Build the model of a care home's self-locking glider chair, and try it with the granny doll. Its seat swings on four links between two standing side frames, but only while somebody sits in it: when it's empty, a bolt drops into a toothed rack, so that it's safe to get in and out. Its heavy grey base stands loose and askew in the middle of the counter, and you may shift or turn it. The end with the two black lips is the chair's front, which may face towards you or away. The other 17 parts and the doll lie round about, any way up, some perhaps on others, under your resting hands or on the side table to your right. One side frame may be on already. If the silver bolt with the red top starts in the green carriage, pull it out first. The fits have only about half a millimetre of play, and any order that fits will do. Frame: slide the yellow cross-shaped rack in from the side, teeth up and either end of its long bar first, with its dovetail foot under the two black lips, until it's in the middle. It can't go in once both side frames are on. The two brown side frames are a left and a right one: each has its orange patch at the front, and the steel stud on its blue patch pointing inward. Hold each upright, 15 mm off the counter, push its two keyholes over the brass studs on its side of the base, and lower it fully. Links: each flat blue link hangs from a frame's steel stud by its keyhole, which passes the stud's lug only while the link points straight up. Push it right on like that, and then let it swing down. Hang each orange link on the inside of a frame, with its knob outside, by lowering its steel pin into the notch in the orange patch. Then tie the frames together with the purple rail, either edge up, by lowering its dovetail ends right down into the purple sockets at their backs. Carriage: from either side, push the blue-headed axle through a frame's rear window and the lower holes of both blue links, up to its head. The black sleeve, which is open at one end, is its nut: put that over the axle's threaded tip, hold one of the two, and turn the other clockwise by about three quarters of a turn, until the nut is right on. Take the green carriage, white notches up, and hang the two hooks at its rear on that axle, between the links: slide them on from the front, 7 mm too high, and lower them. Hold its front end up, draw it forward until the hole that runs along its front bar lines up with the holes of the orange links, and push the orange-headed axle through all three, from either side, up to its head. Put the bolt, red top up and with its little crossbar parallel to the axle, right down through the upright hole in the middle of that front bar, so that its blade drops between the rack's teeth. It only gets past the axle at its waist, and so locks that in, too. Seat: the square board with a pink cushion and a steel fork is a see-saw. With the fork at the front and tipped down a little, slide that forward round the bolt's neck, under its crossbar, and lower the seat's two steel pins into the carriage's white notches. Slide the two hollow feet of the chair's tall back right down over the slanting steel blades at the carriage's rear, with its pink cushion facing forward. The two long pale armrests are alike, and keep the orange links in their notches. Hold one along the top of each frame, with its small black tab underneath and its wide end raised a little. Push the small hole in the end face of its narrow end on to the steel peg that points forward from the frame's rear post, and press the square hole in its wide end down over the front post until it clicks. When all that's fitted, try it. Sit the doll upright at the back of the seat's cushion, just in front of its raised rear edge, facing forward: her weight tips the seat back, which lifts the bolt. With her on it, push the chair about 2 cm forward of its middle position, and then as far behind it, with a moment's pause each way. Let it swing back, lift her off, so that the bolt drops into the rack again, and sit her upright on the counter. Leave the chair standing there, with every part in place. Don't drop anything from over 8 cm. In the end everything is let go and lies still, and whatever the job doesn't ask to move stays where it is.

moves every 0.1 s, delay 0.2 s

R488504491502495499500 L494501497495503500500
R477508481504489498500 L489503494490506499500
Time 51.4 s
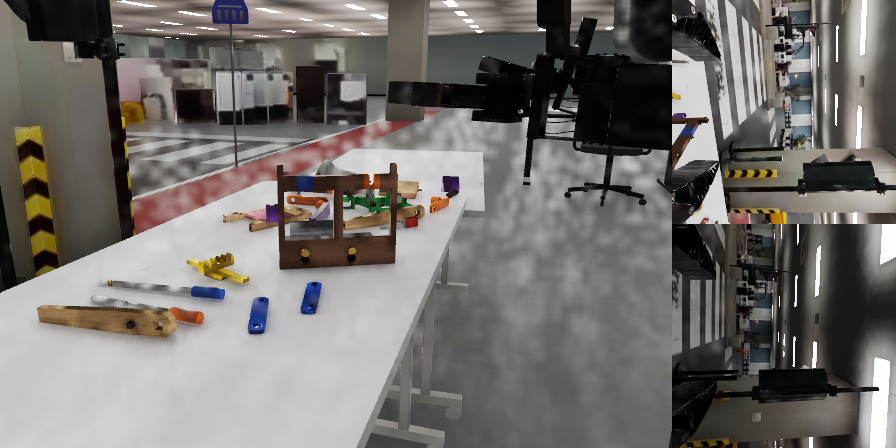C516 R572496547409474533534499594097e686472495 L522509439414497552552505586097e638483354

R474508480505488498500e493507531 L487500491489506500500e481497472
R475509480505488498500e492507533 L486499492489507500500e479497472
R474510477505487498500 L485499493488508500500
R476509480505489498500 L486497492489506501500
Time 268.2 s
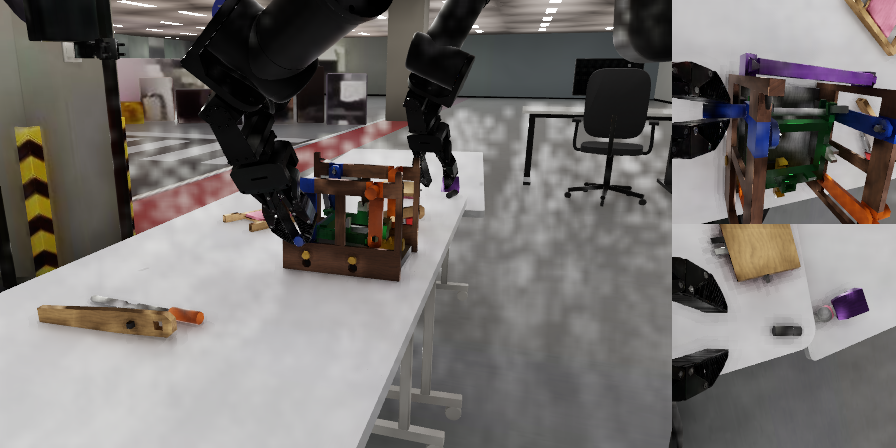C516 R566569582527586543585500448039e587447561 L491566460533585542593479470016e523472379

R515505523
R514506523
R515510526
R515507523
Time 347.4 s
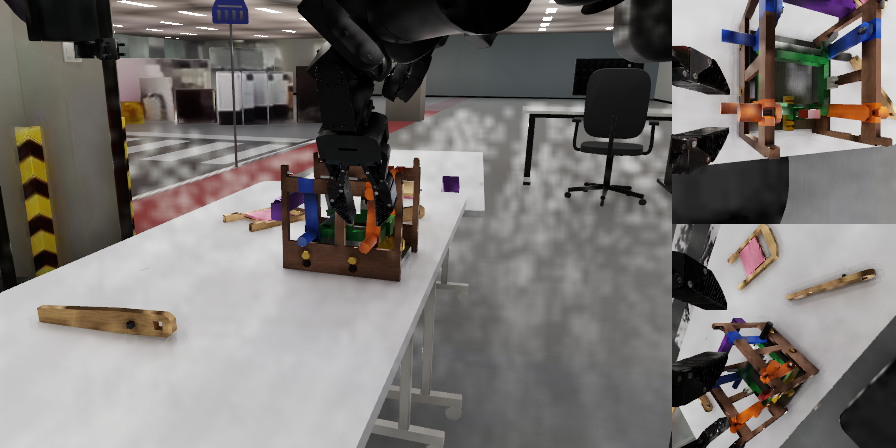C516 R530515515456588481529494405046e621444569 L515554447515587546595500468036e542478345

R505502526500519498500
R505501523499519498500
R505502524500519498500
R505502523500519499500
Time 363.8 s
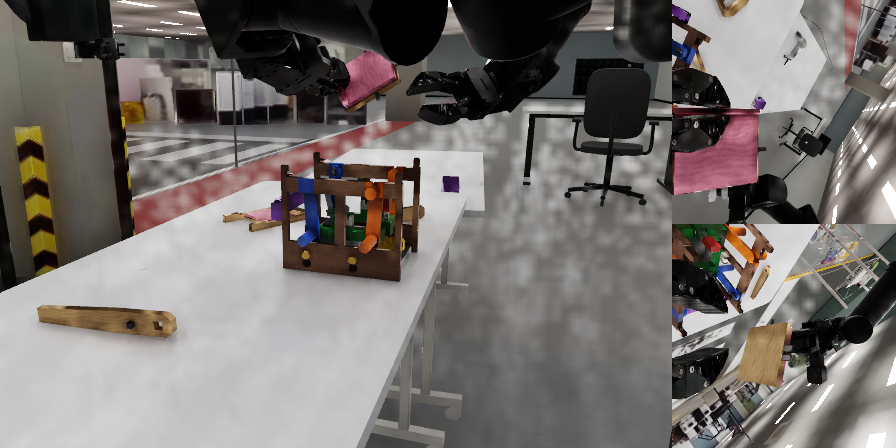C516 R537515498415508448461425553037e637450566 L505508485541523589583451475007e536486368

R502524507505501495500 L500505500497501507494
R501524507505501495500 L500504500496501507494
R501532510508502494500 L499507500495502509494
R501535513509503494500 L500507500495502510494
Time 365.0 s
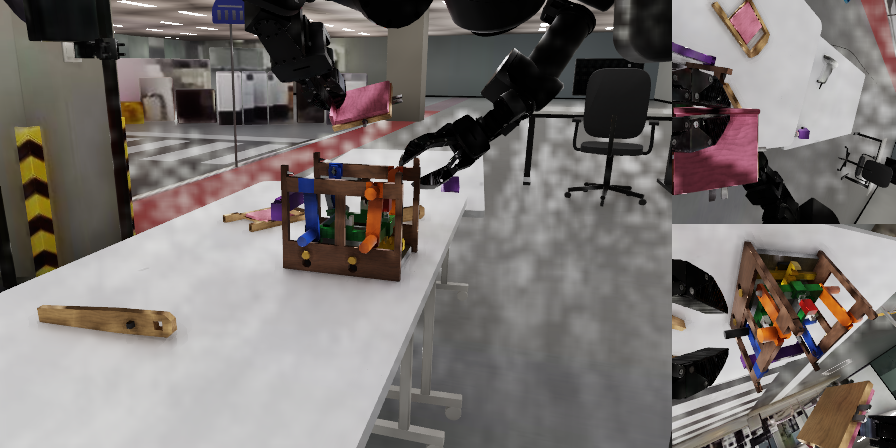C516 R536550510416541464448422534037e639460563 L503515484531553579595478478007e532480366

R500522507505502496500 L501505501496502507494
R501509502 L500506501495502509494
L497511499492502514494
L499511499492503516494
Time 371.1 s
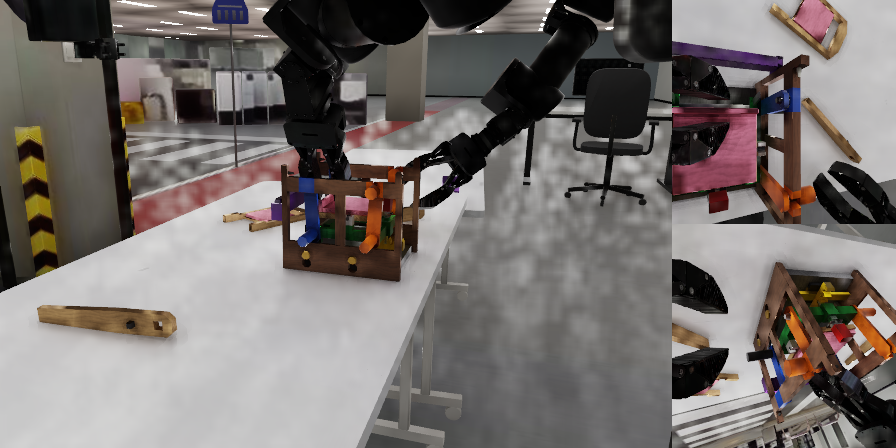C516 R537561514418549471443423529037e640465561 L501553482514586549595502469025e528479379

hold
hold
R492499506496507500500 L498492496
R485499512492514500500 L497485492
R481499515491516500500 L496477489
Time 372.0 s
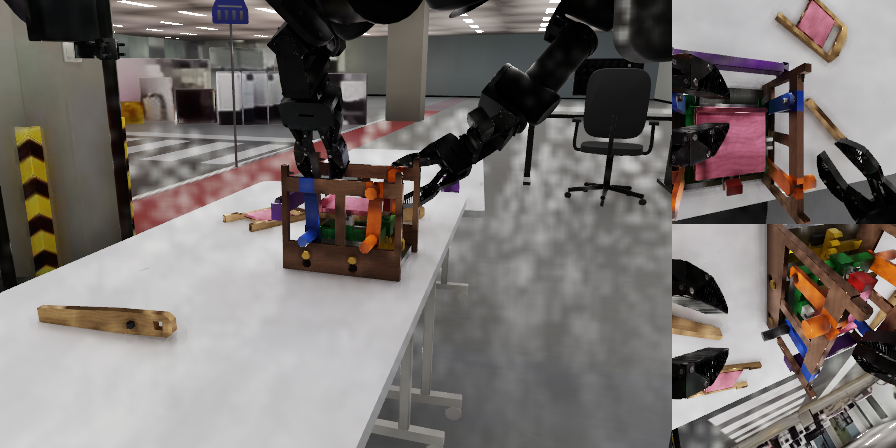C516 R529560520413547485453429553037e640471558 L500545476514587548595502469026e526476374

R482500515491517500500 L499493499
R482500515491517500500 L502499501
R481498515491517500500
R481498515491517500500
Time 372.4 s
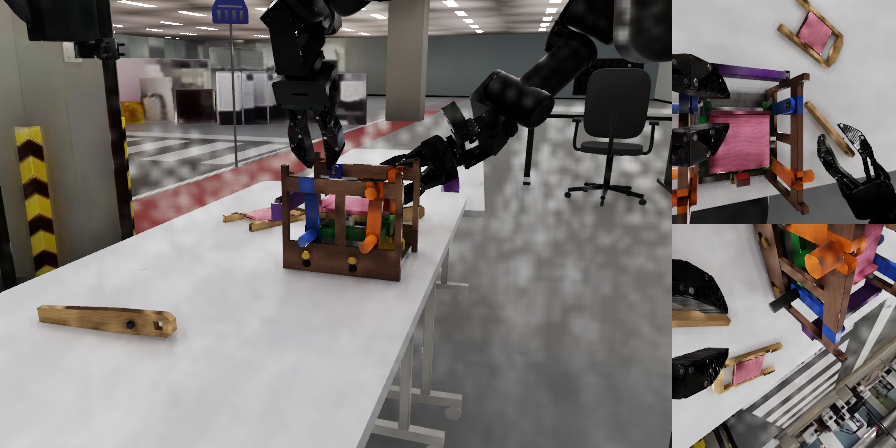C516 R522561525411546500469439573037e640477553 L498538473513587548595502469026e525473370

R480497516490517501500 L502500500
R480497515490516501500
R481499517491517500500
R481499517491517500500e493523478
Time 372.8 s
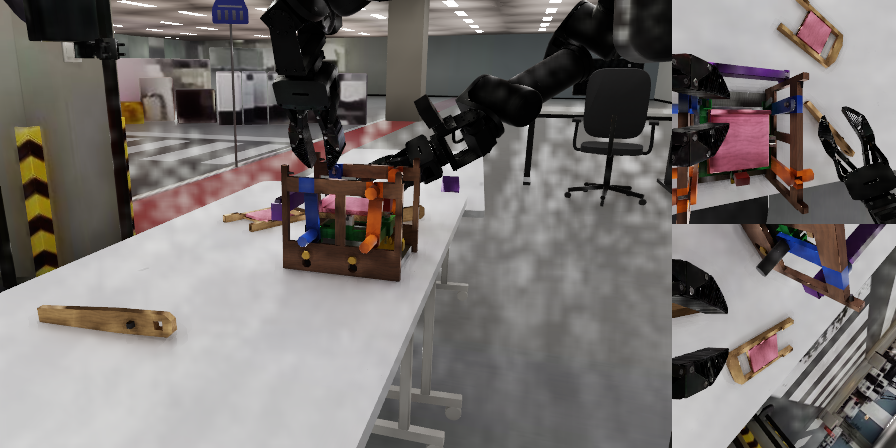C516 R515561531413548515488451586037e638485547 L498538473514587548595502469026e525473370

R481499516491517500500e491523476
R482501517490518500500
R482502517490517500500
R481501517491517500500
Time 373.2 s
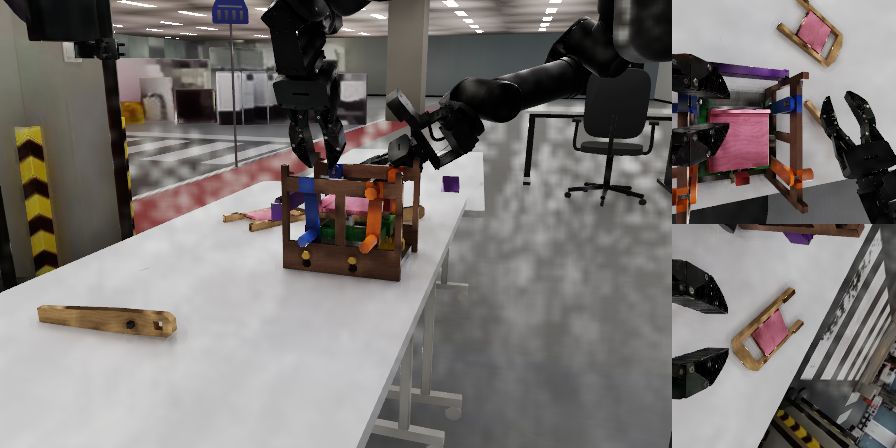C516 R507562536419552529510464593037e634493539 L498538473514587548595502469026e525473370

R481502517491517500500
R481503516490517500500
R483504517491517500500
R482504517491517500500
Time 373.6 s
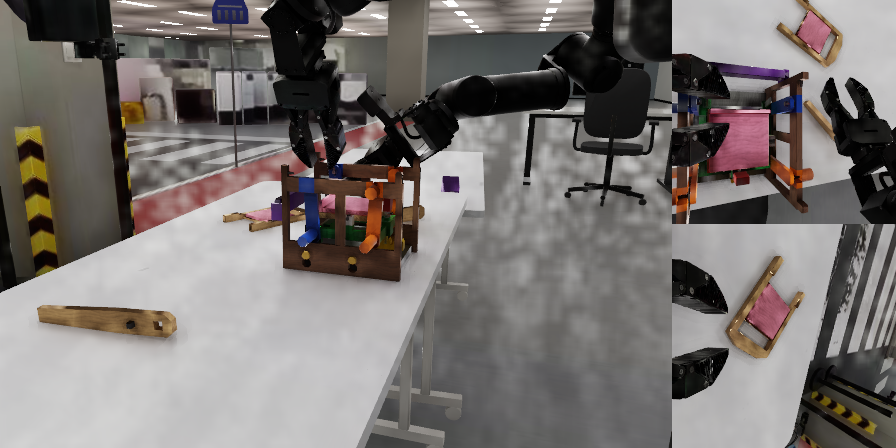C516 R500563542428557539532477592037e626500530 L498538473514587548595502469026e525473370

R483506516490517500500
R484505515491516500500
R487505513492514500500
R489504511494511500500
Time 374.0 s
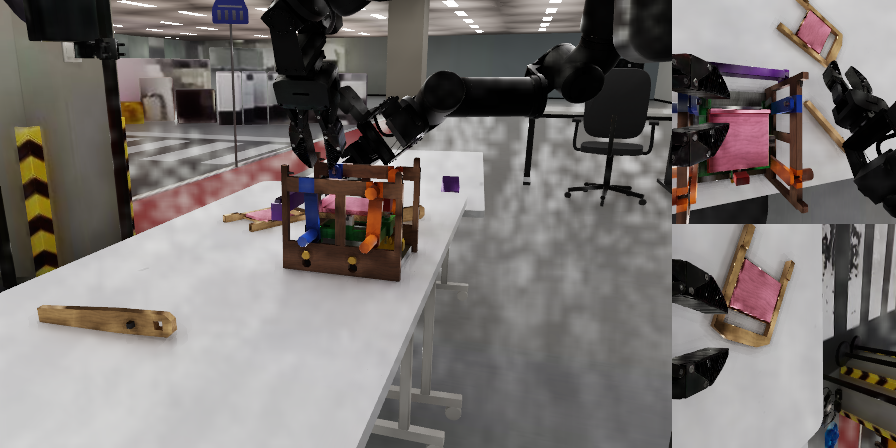C516 R493566548438563547553489584037e615504522 L498538474514587548595502469026e525473370

R494502508497506500500
R496501506497505500500
R496502506496506499500e489496504
R494501506496506500500e487495506
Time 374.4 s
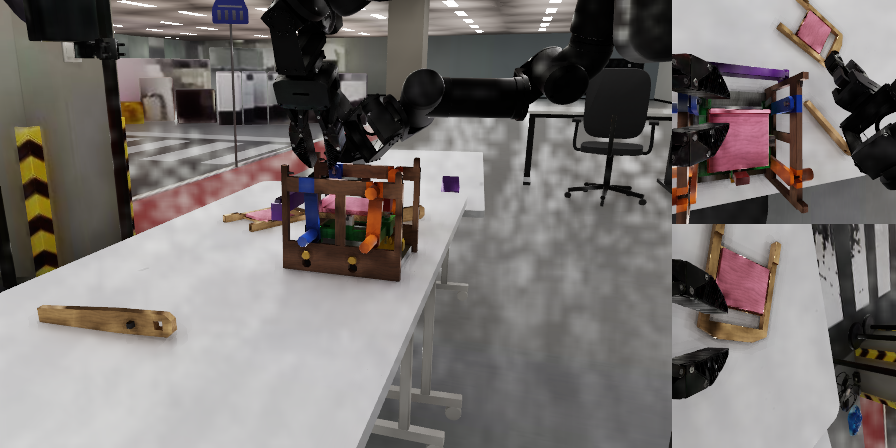C516 R489567551445567550564495577037e606505518 L498538473514587548595502469026e525473370

R494500507498505500500
R496503505498505499500
R495502504497506500500
R497501504498504500500
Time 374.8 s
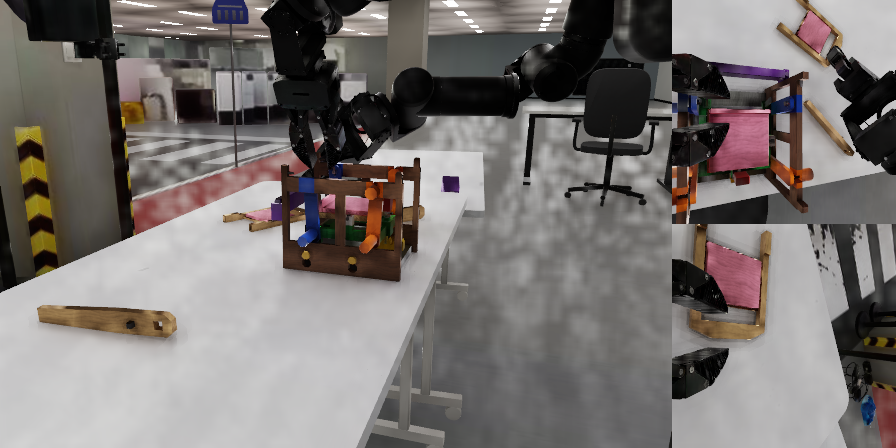C516 R487568553449569551570498572037e602503518 L499538473514587548595502469026e525473370

R499500502e497497507
Re500497508
R501500502
hold
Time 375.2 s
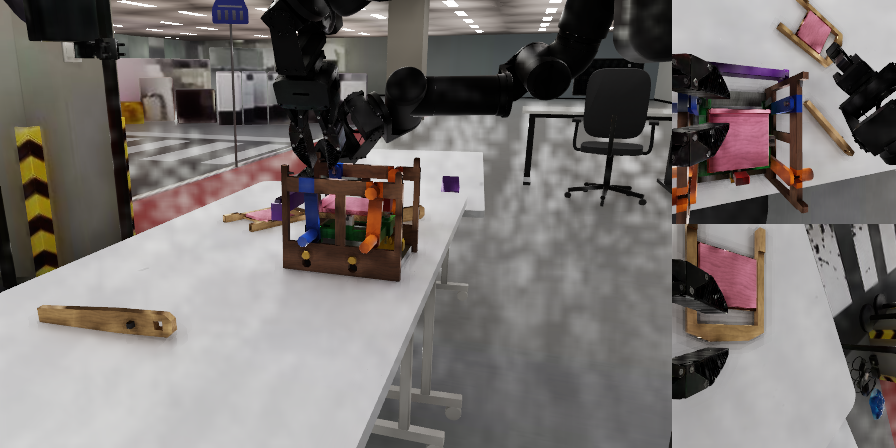C516 R486568553451571551573500569037e599503518 L499538473514587548595502469026e525473370

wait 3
R493510509
R485520516
R486519515
R489515510
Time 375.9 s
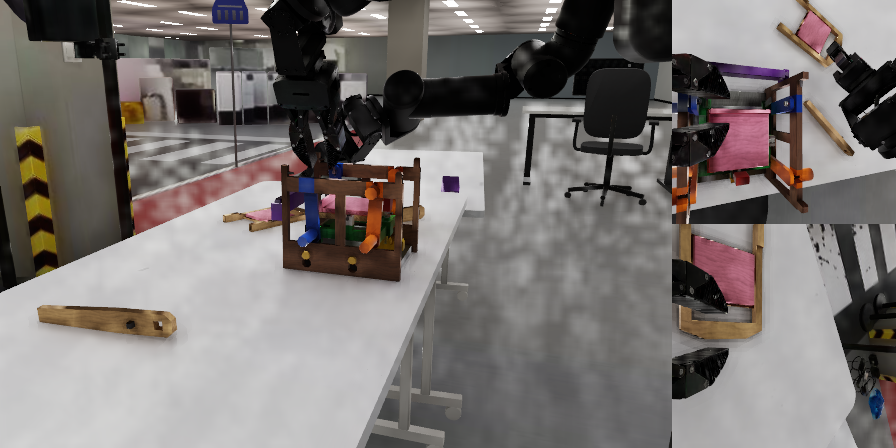C516 R484571556451571552573500569037e597502519 L499538473514587548595502469026e525473370

R491512508e483490505
R491510506e484490505
R495505505500499499463
R498501501499499500463
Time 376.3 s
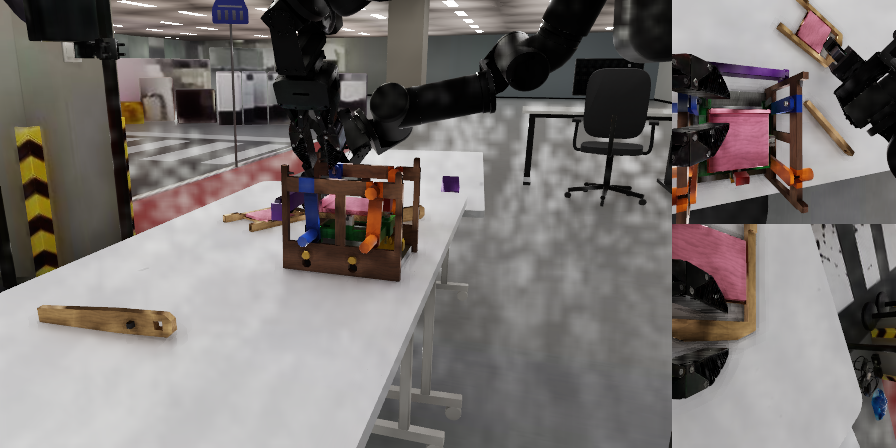C516 R480578561452571551573500568037e589498519 L499538473514587548595502469026e525473370

R498499499500499500474
R499500500500500500479
R499500499500500500479
R500500499500500500479
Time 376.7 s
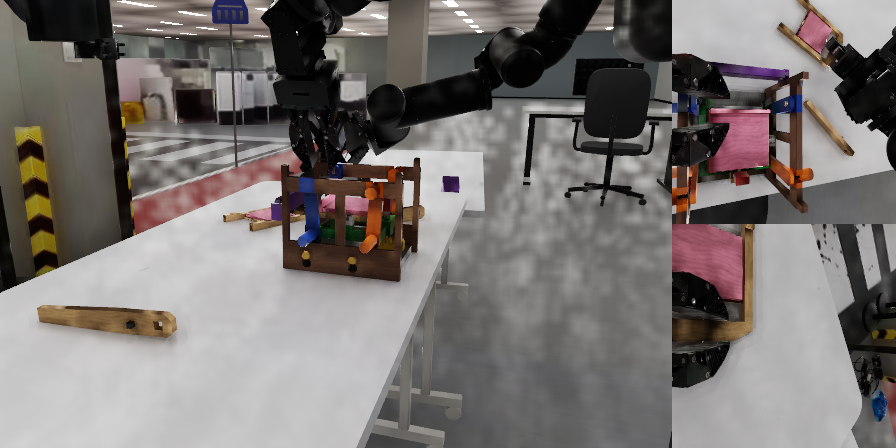C516 R479578562452571551573500569023e588497520 L499538473514587548595502469026e525473370

R500493499
R499486499
R498473501
R499464502
R498475502
R498490501
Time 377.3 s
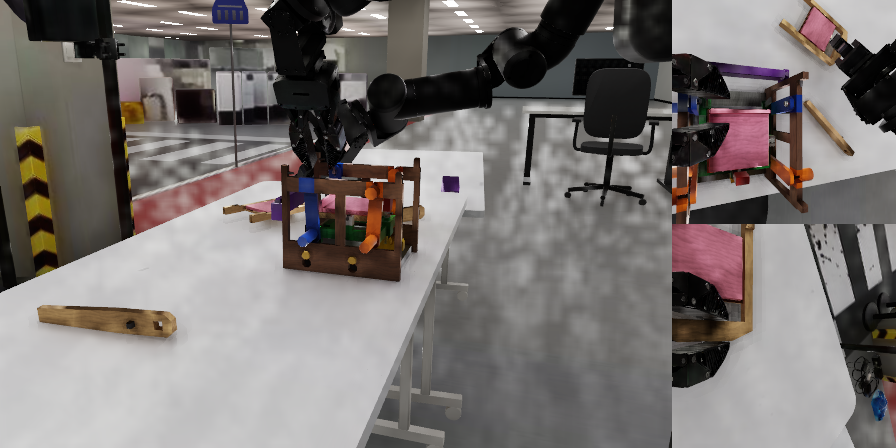C516 R479571561452572551573499569023e589497522 L499538473514587548595502469026e525473370

hold
hold
hold
hold
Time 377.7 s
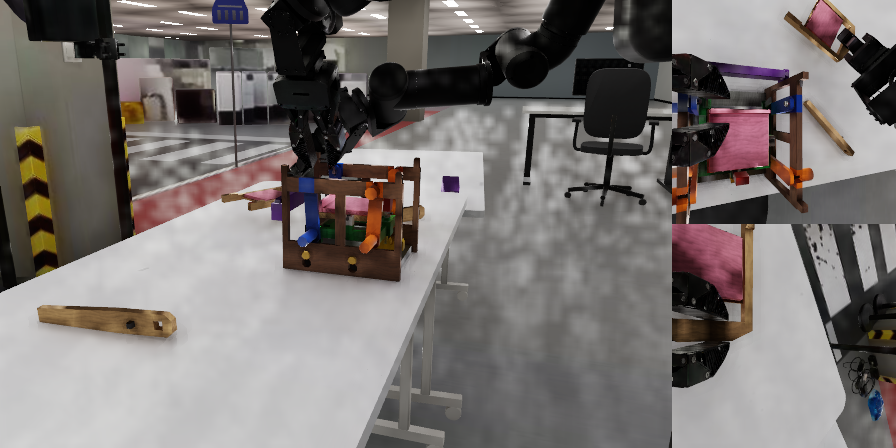C516 R478567561452571551572500569023e591497524 L499538473514587548595502469026e525472369

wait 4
R493487504504497503490 L496492490500502500500
R486474507509494505490 L492485479500504501500
R483471507510493506490 L488483477500503502500
R482471504509492506490 L489491476
R482468505510492506490 L488499472
R483470504509493506490 L488503472
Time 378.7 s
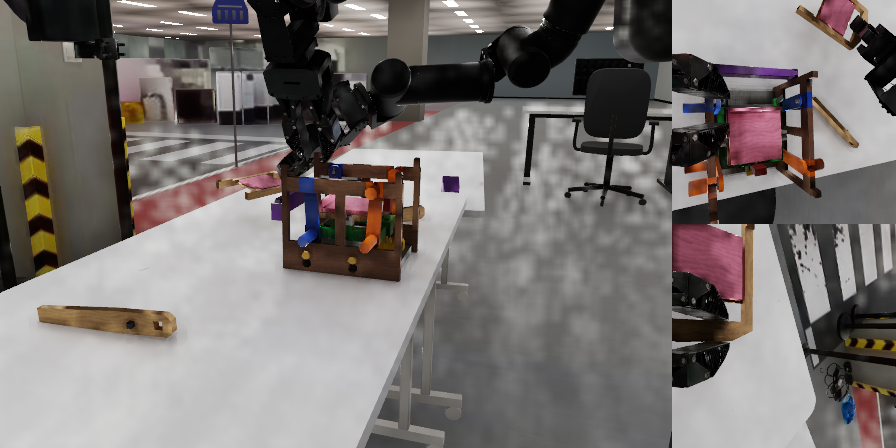C516 R474558564443562554567497574023e593497526 L496534466516587547593502464026e525469363

R483470501509492506490 L489509474500496499500
R483467500510491506490 L488514473500494498500
R484470499509493505490 L488515475500495499500
R485470497509492505490 L489518478500494499500
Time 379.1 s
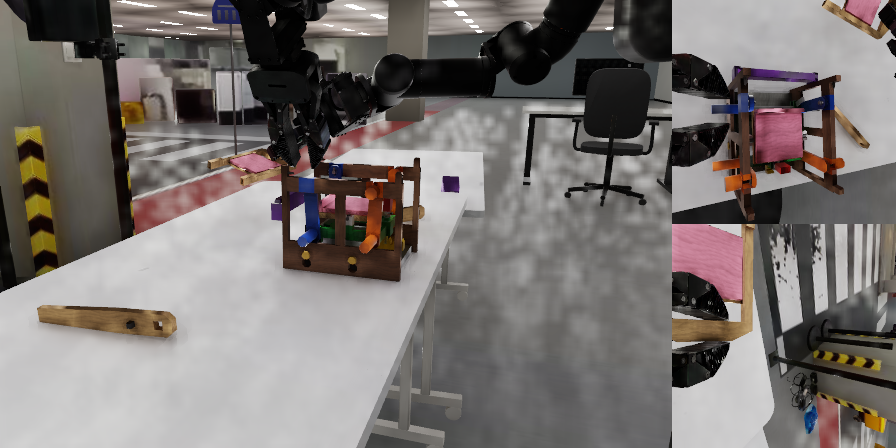C516 R468546566433550555559491580023e594495530 L492536455515587548594502467026e528468355

R484467494511490505490 L489523477499492499500
R487471496509492505490 L490522479499493499500
R487471491509492505490 L495511490499497499500
R487468490511491505490 L497503497
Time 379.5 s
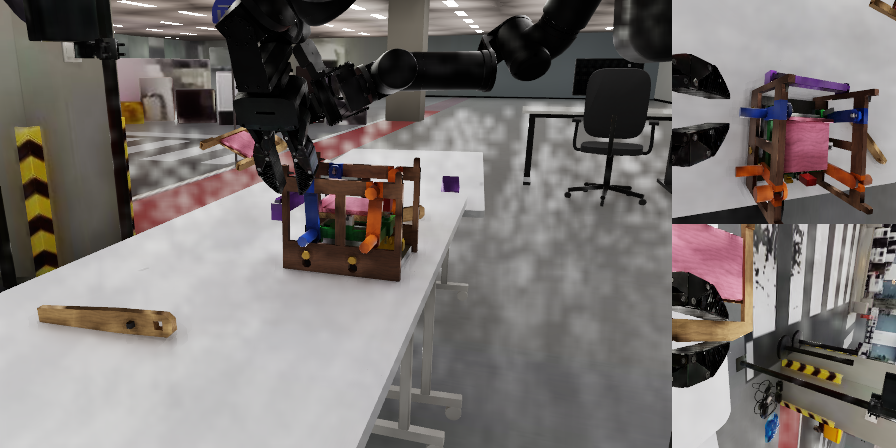C516 R462534566424538553551483585023e595493535 L488544446512587549597500475026e531469351

R489472490509492504490 L498500500
R490473488509491503490 L498500500
R489470484511489504490
R491474487508492504490 L498500499
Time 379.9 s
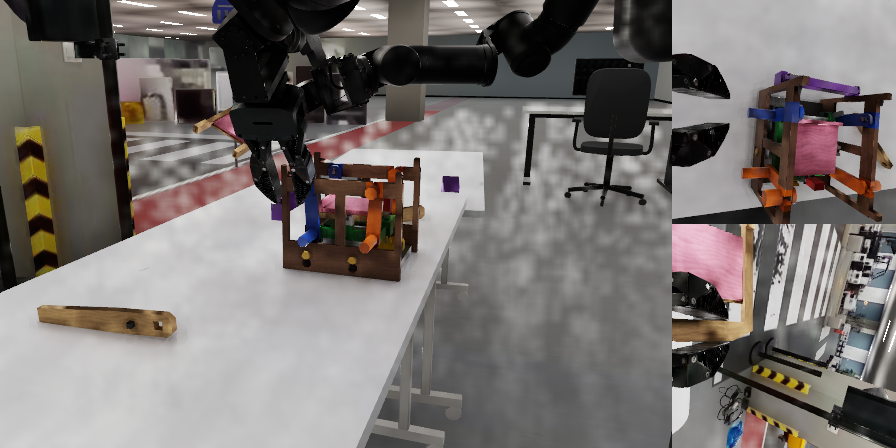C516 R458523562416526548542474587023e596491538 L487546444512587548597499477026e532470350

R493477484508492503490
R493472479511489504490
R494477483509491503490
R496479482509492502490
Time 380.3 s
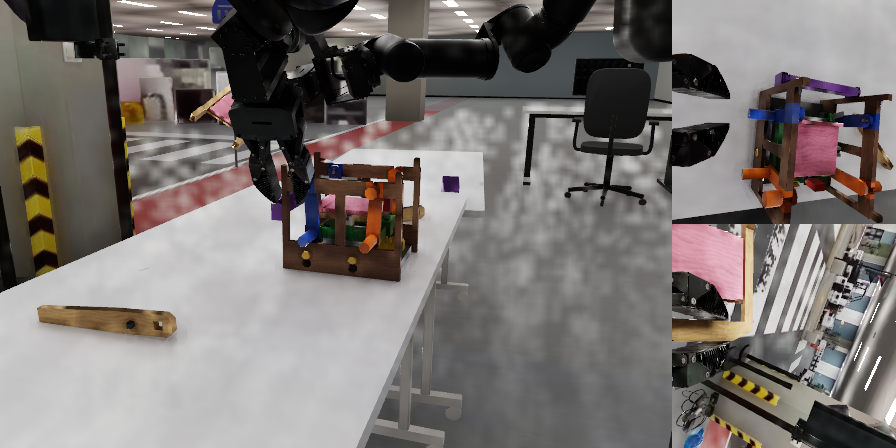C516 R455513556409516539532464588023e597488542 L487546444512587548597500477026e532470350

R496476476511489503490
R496481480508491503490
R498483479509492502490
R499479472512489502490
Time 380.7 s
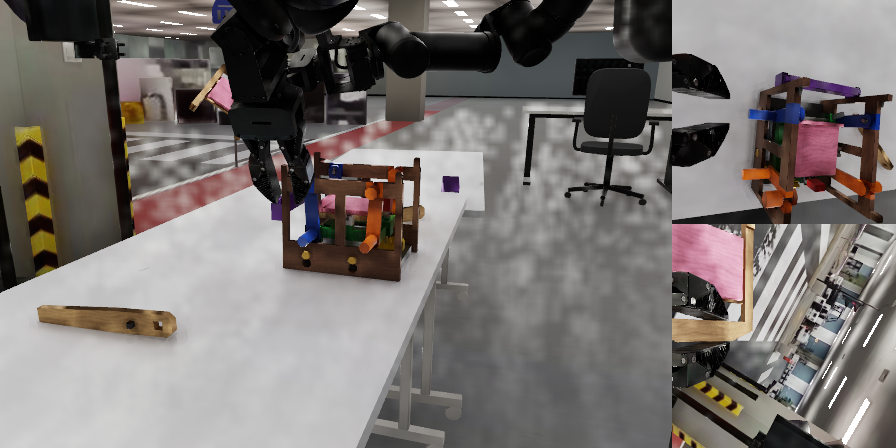C516 R453504549405508529522453586023e598485546 L487546444512587548597500477026e532470350

R499483479508491502490e503497504
R501486478508492502490e504498503
R503484471511490502490
R503489477508492501490
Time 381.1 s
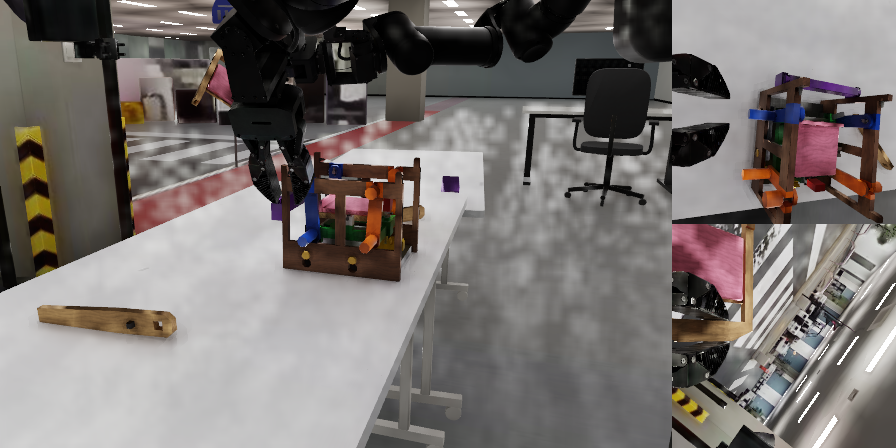C516 R453497540402502517513442581023e599483548 L487546444512587548597500477026e532470350

R504489477508491501490
R506488469512489501490
R505490476509492501490
R506493475508492501490
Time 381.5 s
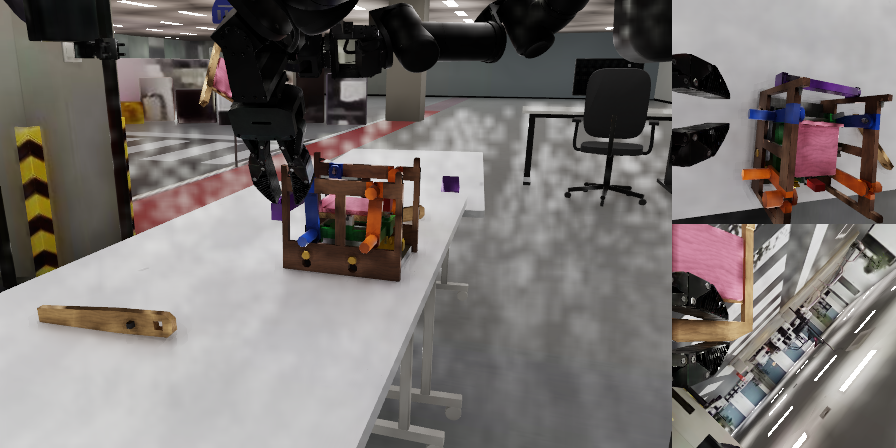C516 R455492530400499505504432573023e601480551 L487546444512587548597500477026e532470350

R509493469512489501490
R507494475508491500490
R509495476508492500490
R513496470512490501490
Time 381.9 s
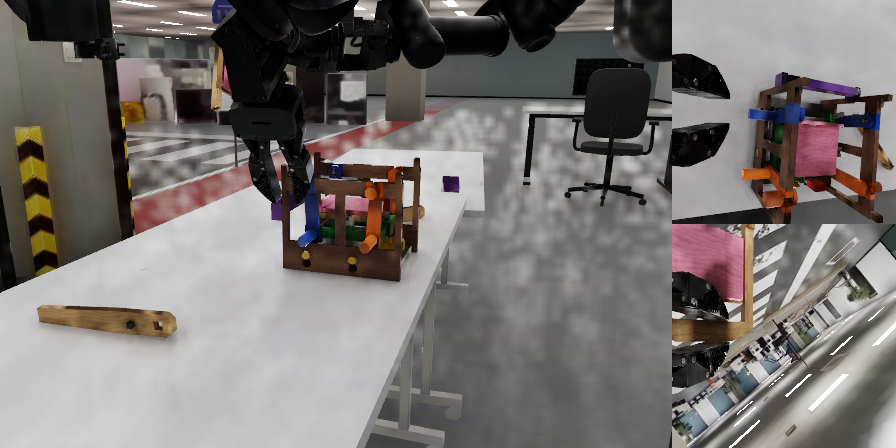C516 R458489520400499492496422563023e602477554 L487546444512587548597500477026e532470350

R510498476509492500490
R512500477509492500490
R516500471512490500490
R513501476509492499490
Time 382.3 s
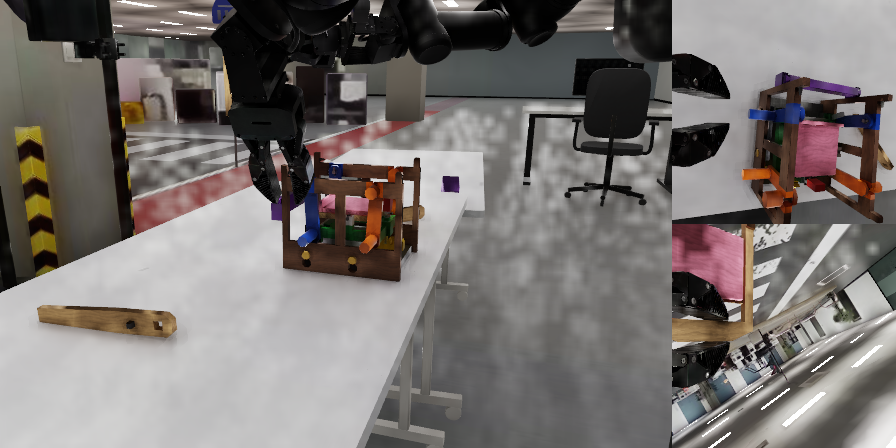C516 R462488510402501480489414551023e604474556 L487546444512587548597500477026e532470350

R514501477509492500490e505498502
R518504474512490500490e507497503
R515504479508493499490
R516505480509493499490
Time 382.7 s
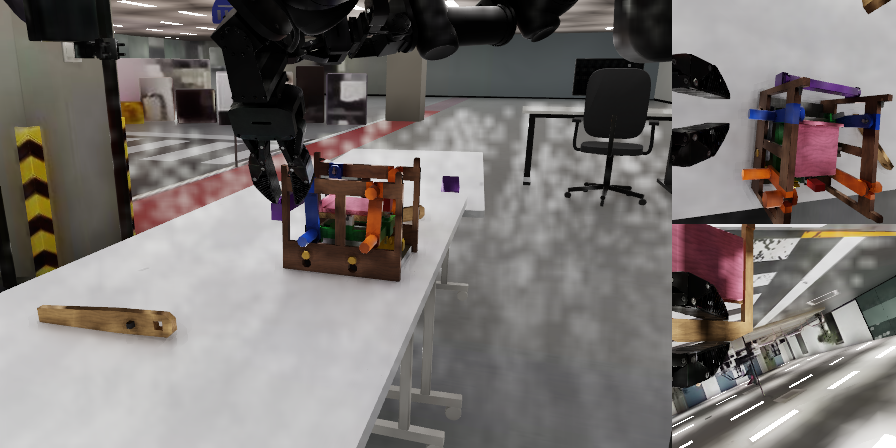C516 R468489500405505468484408535023e606472558 L487546444512587548597500477026e532470350

R521508476512491499490
R517506481509493500490
R517510482508493500490
R520518480510492499490
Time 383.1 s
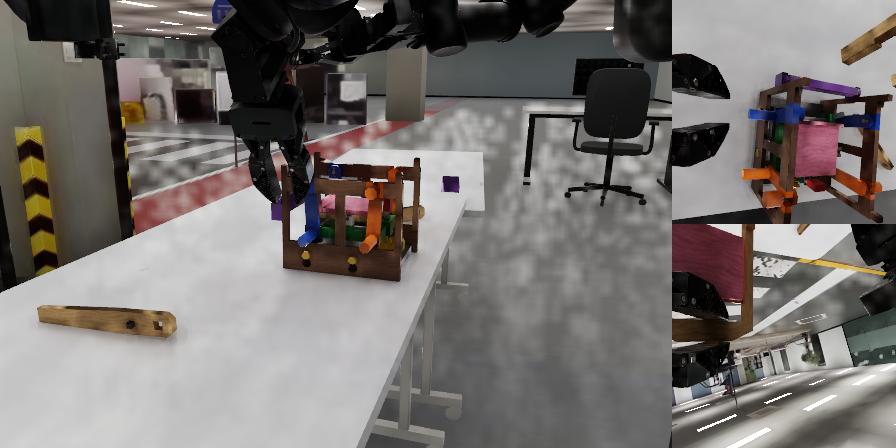C516 R476492492409511459479404519023e608470560 L487546444512587548597500477026e532470350

R515515485506495499490
R509517493
R506522497
R506527497
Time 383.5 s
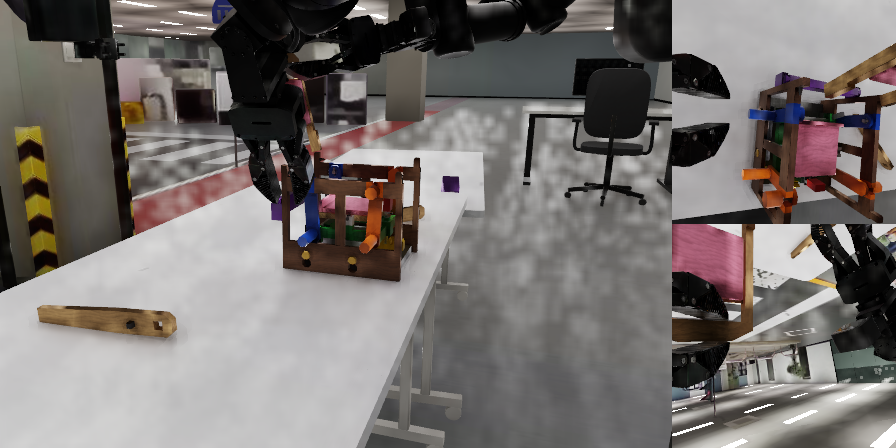C516 R482497486413516454478403508023e609469560 L487546444512587548597500477026e532470350

R503516498
R503513498
R503512498
R504514498
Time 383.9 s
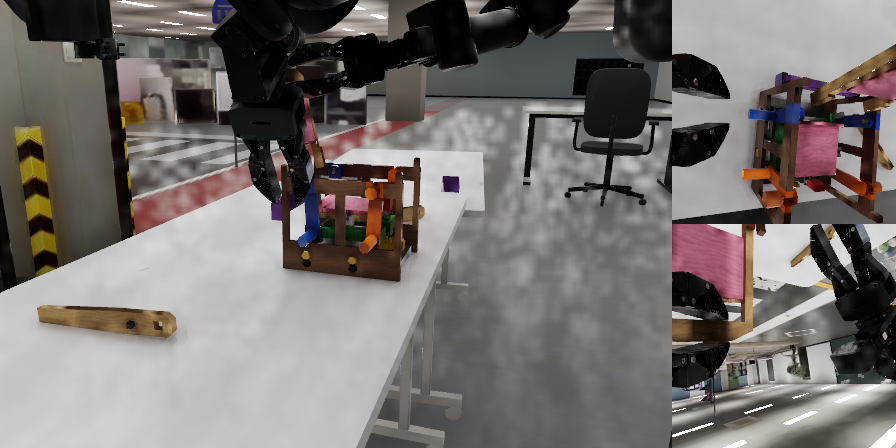C516 R483504485413516454478403508023e610471559 L487546444512587548597500477026e532470350

R502512498e503508496
R502510498e503508496
R502509499
R501508500
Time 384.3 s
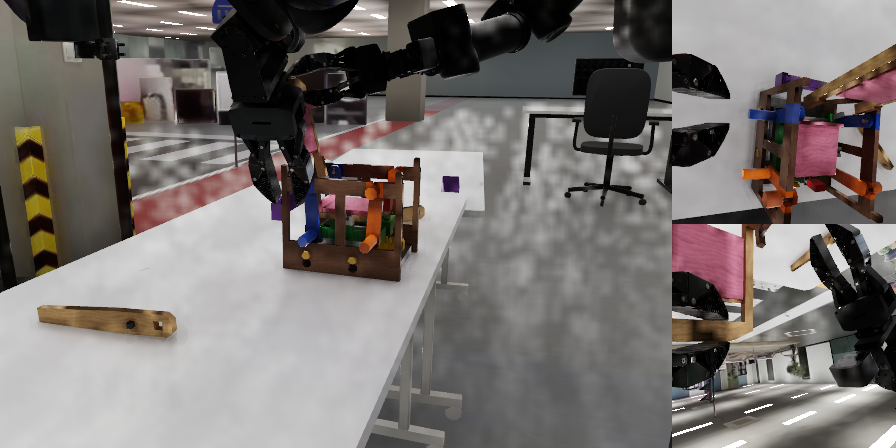C516 R485508485413516454478403508023e610473558 L487546444512587548597500477026e532470350

R501507499
R501506499
R501504498
R501502498
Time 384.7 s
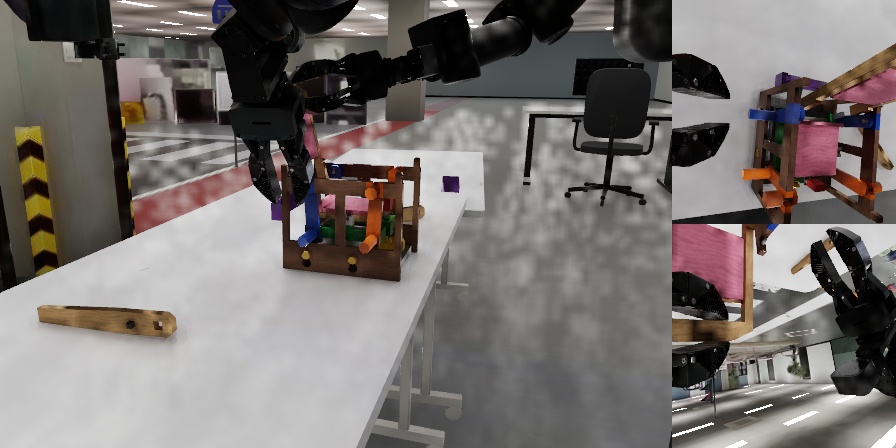C516 R485511485413516454478403508023e611474558 L487546444512587548597500477026e532470350

R501502499
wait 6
R501503499
R501505498501500500490
R502507497502501500490
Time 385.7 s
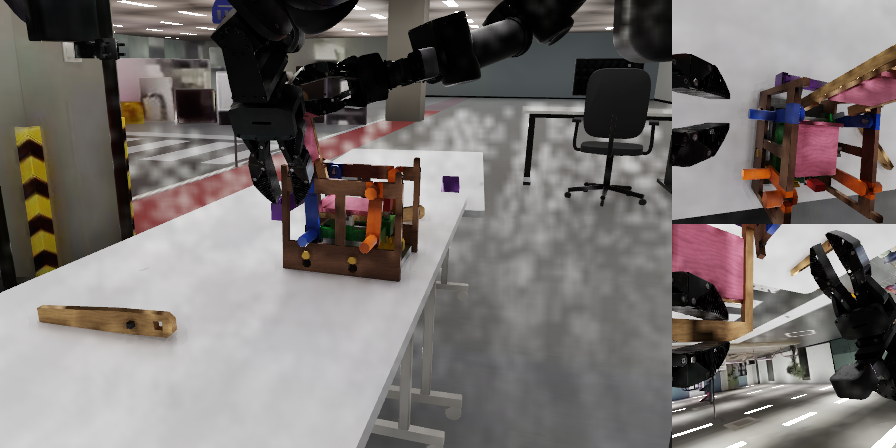C516 R485512484413516454478403508023e611474557 L487546444512587548597500477026e532470350

R502507499
R503507498
R501506499
R501507500
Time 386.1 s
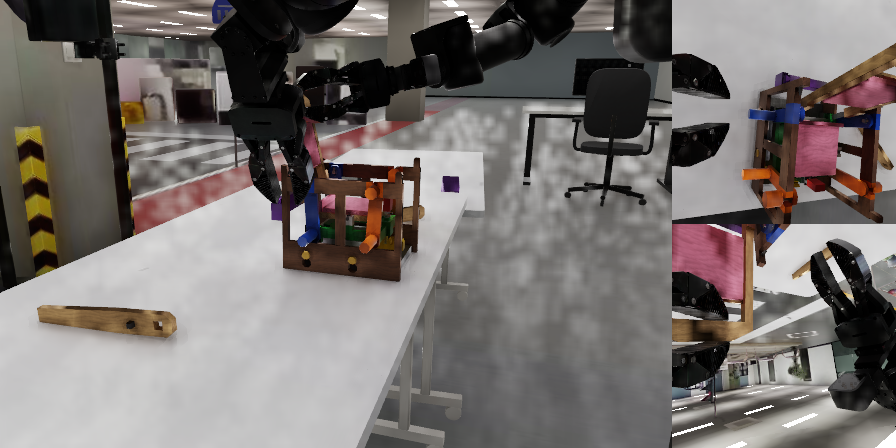C516 R486514484412517455478403506023e611476557 L487546444512587548597500477026e532470350

R501507500
R502507500
R502507500
R502508499
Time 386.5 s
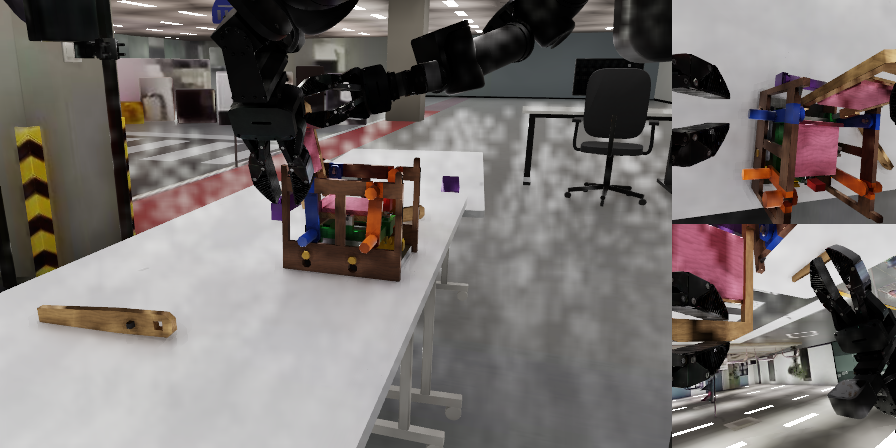C516 R487517483412516455478403507023e611476556 L487546444512587548597500477026e532470350

R501508499
R502508500
R502507500
R502508500
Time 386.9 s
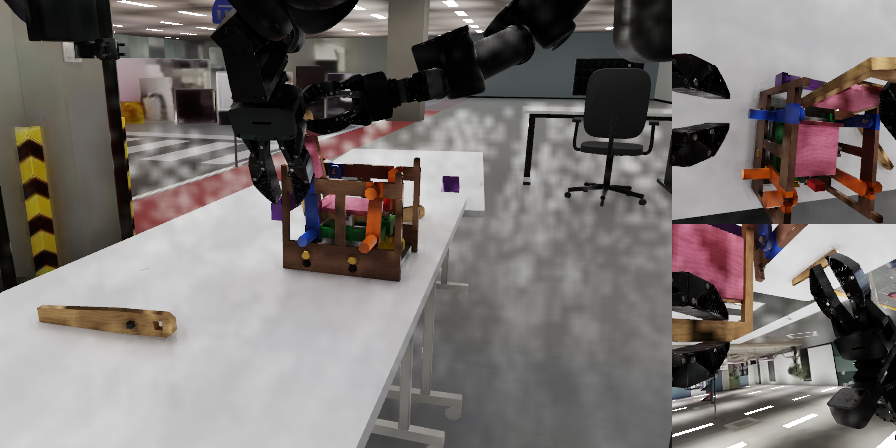C516 R487520483412516455478403507023e611477556 L487546444512587548597500477026e532470350

R501508499
R501507500
R501503500
R501502501
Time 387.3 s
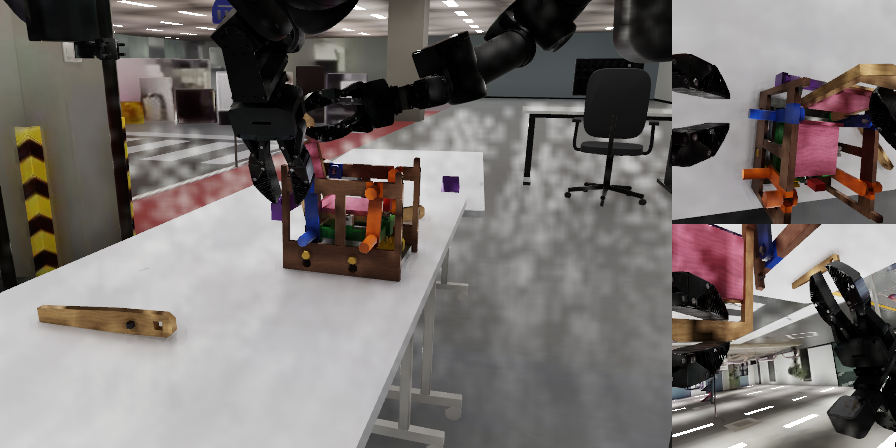C516 R488522483412516455478403507023e611478555 L487546444512587548597500477026e532470350

R501502500
R501502500
R501502500
R500502500
R500502500
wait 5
R500500500
hold
hold
hold
R500500500500500500514
R500500500500500500512
R500500500500500500510
R499497500
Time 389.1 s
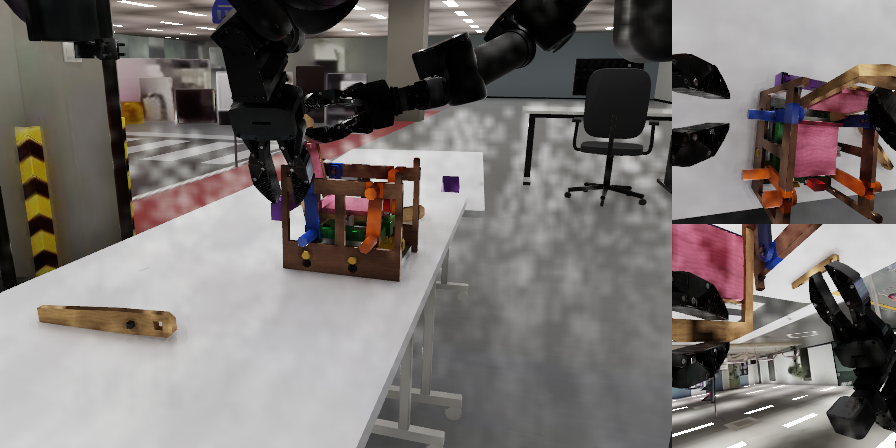C516 R488523483412517455478403507027e611479555 L487546444512587548597500477026e532470350

R499497500
R499497500
R499497500
R508496504 L494503494500492500509
R516495509 L489507487500484500509
R525496514 L489509483500482499507
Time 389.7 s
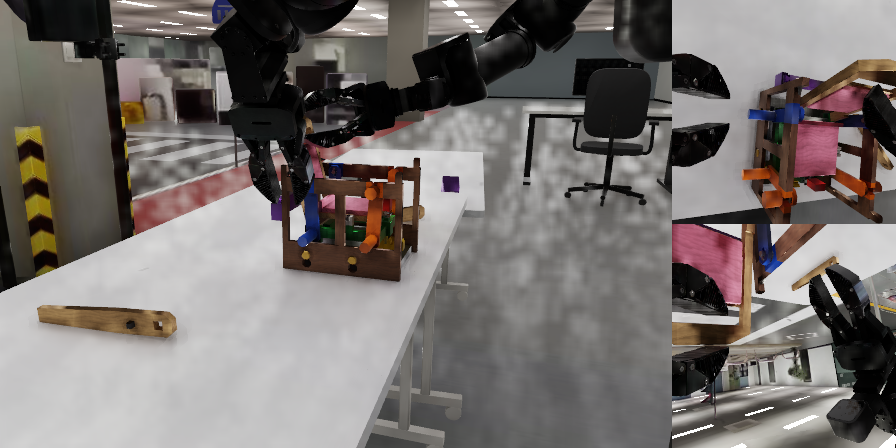C516 R489523483412517455478403507033e612478555 L486546443510587548598500479027e532470350

R530494515 L490509484500482499500
R520497509 L494506490500489500500
R507499502 L495506490500489499500
R501498499 L491507486500484499500
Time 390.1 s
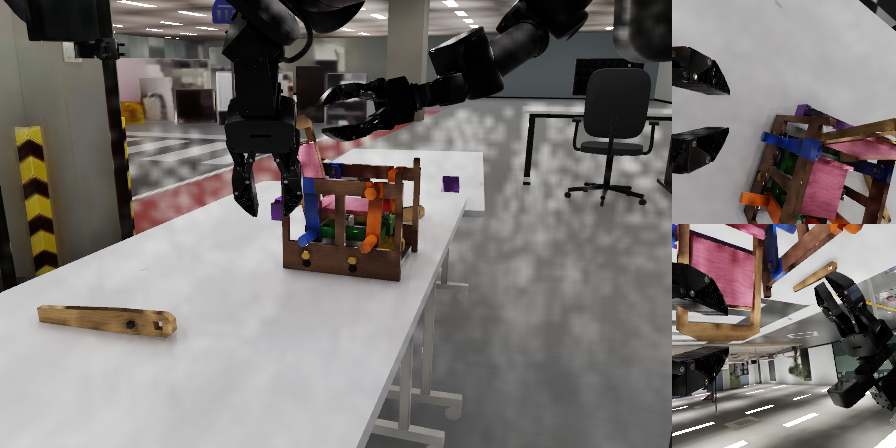C516 R498521488412517455478403506033e618472559 L481549437499587549600500503035e536472347

L489509483500482499500
L489509484500482499500
L489509483500481499500
L489509484500481499500
